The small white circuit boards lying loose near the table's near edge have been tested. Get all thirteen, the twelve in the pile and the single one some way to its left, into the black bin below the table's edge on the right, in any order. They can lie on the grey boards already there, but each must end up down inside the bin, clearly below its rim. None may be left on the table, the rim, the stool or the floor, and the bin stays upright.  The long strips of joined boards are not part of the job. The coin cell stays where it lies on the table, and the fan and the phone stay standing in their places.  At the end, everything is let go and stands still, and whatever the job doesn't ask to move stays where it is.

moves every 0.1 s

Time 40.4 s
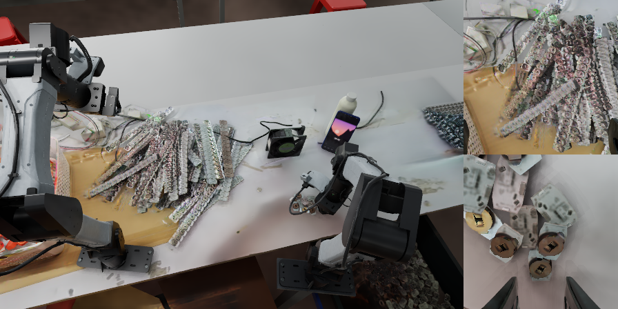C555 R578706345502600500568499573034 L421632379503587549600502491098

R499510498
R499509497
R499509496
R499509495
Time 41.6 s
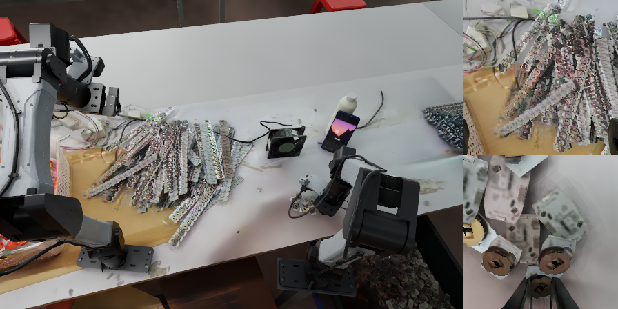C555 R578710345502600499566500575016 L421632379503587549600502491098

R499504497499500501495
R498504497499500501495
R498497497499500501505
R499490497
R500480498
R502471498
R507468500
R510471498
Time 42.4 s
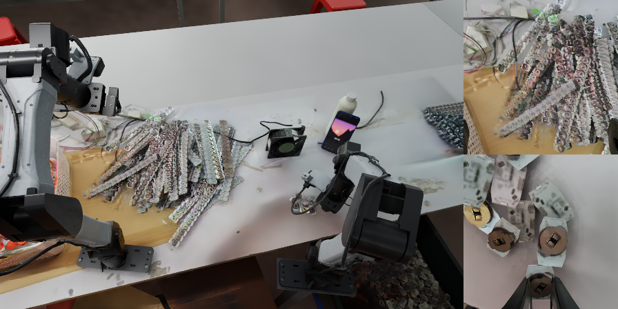C555 R579704345502600500567499575016 L421632379503587549600502491098

R507481495
R502488495
R499492496
R499492499
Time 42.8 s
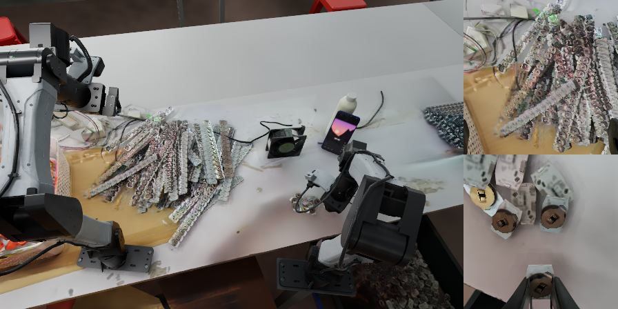C555 R580702343501600498566501575016 L421632379503587549600502491098

R500492501
R500492502
R500493502
R500496501
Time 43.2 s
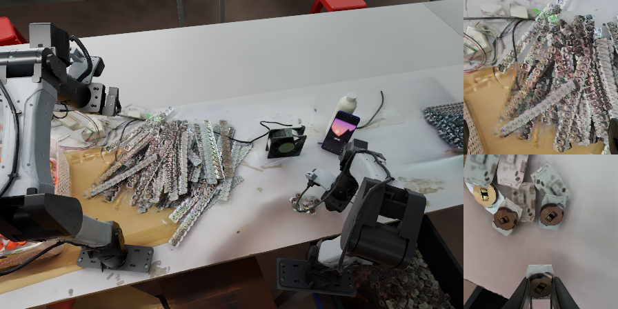C555 R580700344501600498566500575016 L421632379503587549600502491098

hold
hold
hold
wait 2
R510500495501504500500
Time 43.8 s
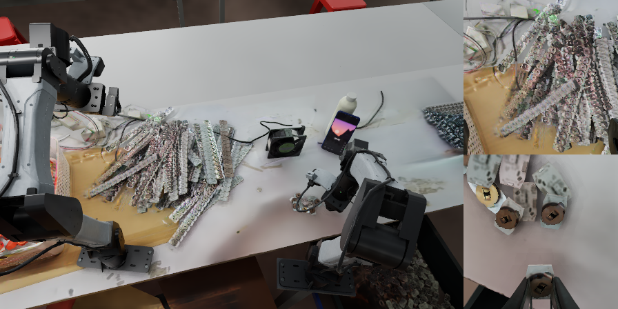C555 R581700343501600499567501574016 L421632379503587549600502491098

R520500490501508501500
R530501483502513501500
R533503477501514502500
R532505474501515502500
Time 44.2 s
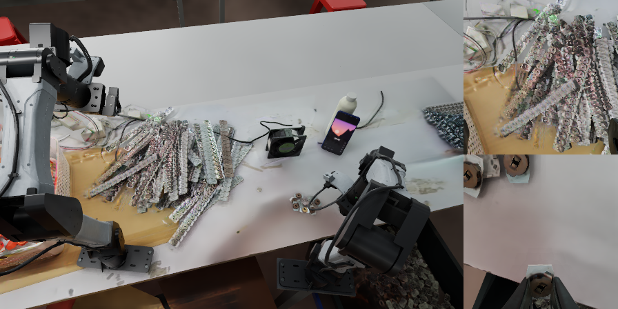C555 R592699338500600502579499562016 L421632379503587549600502491098

R531507473501516503500
R530509474501517503500
R531510476502518502500
R532512479502519502500
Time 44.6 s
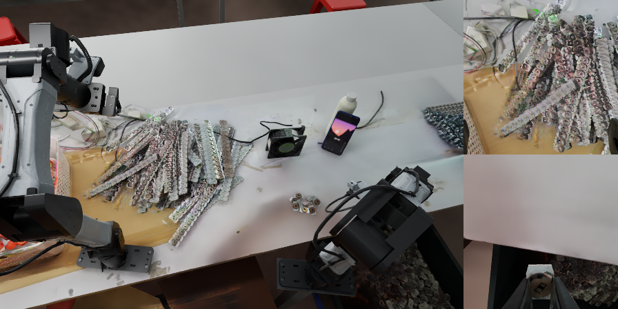C555 R602699330499600504590499544016 L421632379503587549600502491098

R533514482502520502500
R535515485503521502500
R539513489504522501500
R542513493504524499500
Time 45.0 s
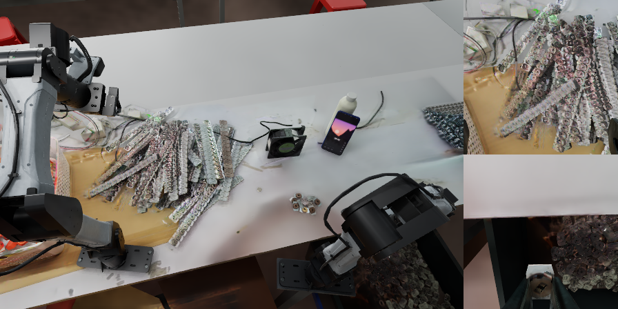C555 R613703321497600506598501519016 L421632379503587549600502491098

R542513494504525499500
R541515495504526499500
R541516495504527499500
R541518496504527499500
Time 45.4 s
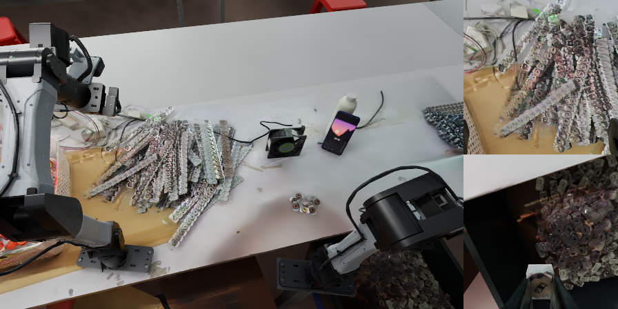C555 R626707318500600509600501493016 L421632379503587549600502491098

R541518496503528499500
R541520496503529498500
R541521497503529498500
R542524497504529498500
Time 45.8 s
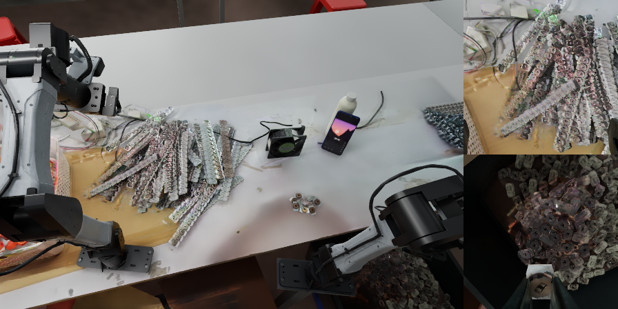C555 R637712315503599511594501467016 L421632379503587549600502491098

R543525497504530498500
R543527498504530497500
R542528498504530497500
R542531499503529497500
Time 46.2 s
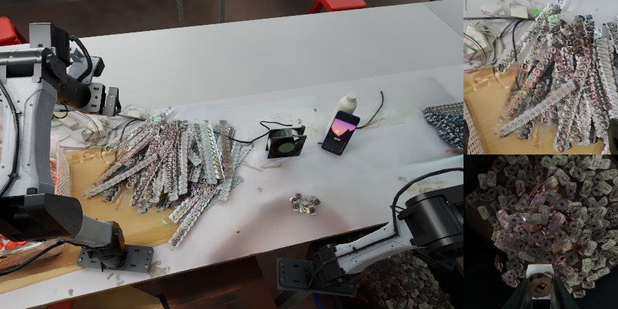C555 R649719313507599512582501443016 L421632379503587549600502491098

R541533499503528497500
R540535499503527496500
R538536499503526496500
R537539499502523496500
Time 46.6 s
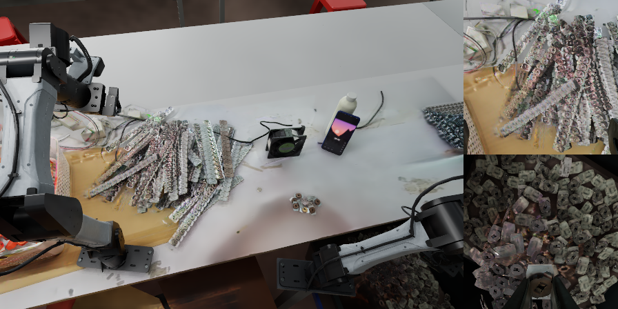C555 R659728313510599512568502427016 L421632379503587549600502491098

R537540499502520495500
R535541499501518495500
R532543498501514495500
R531544498501510495500
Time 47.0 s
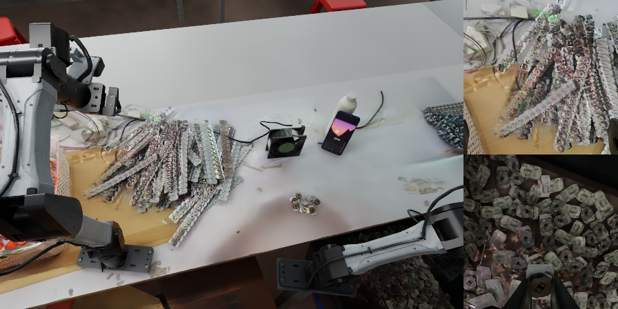C555 R669740313515598513555503417016 L421632379503587549600502491098

R529545498500506495500
R527546499501505495500
R523545500501503495500
R519542500501503496500
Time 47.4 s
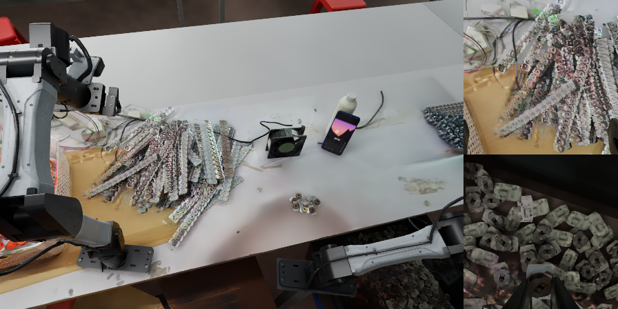C555 R677753313518597513553502415016 L421632379503587549600502491098

R515536500501503496500
R512531501501502496500
R509527501501502497500
R507524501501502497500
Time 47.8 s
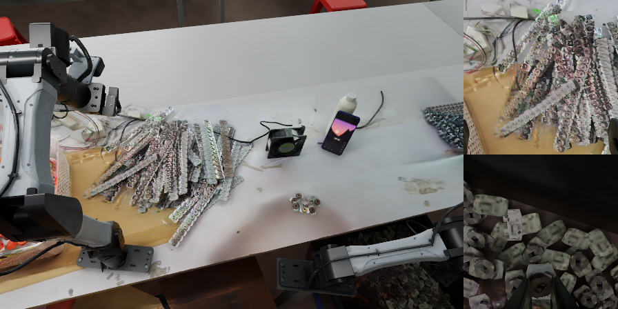C555 R680759313520597513553501415016 L421632379503587549600502491098

R505523501501502498500
R503521501501502498500
R503519501
R502519500
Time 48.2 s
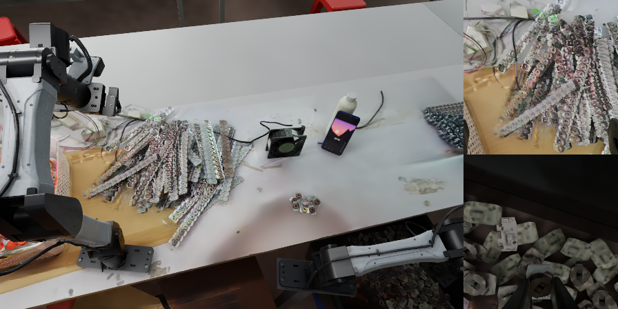C555 R682763313521597514553500415016 L421632379503587549600502491098

R502519500
R501519500
R499518500501502499517
R498517500501502499517
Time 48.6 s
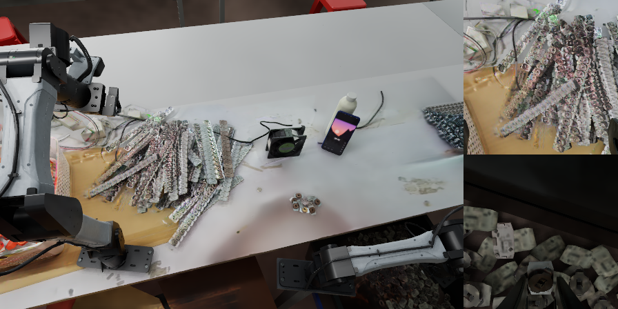C555 R683765313522597514553500415021 L421632379503587549600502491098

R498514500501502499511
R498514499
R498513499
R497514499
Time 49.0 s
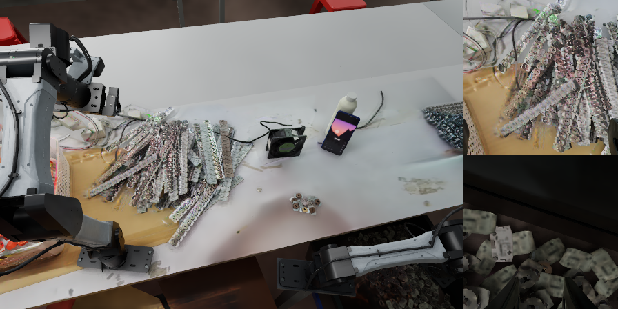C555 R683765313523596514553500415032 L421632379503587549600502491098

R497512499
R498507500
hold
hold
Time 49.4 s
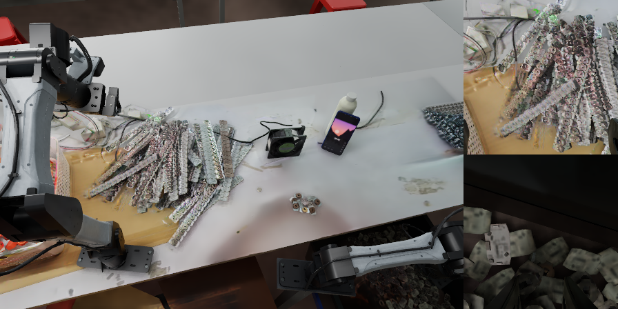C555 R682769313523596514552500414032 L421632379503587549600502491098

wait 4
R498500500
hold
hold
R498500499
hold
hold
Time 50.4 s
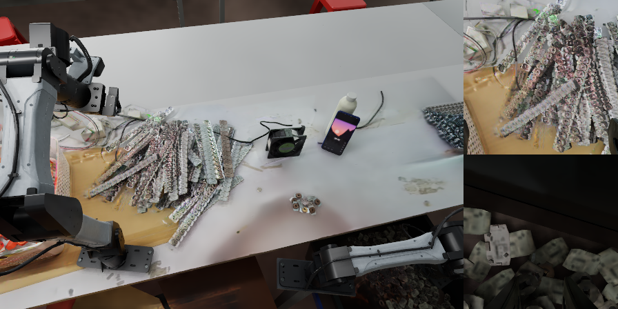C555 R682769313523596514551500414032 L421632379503587549600502491098

hold
hold
R497489499499500501500
R494480498
R488462497498500502500
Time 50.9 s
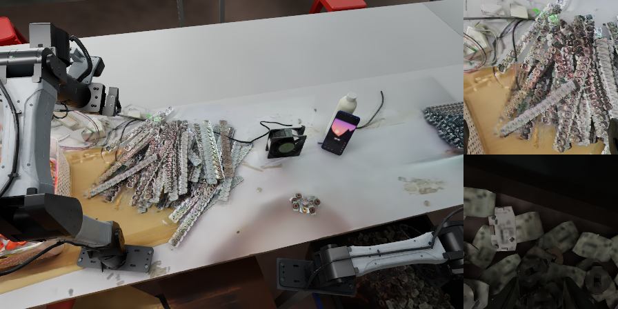C555 R677769313519597514551502414032 L421632379503587549600502491098

R492443498
R493428498498500498500
R489424497497500498500
R478429496497499500500
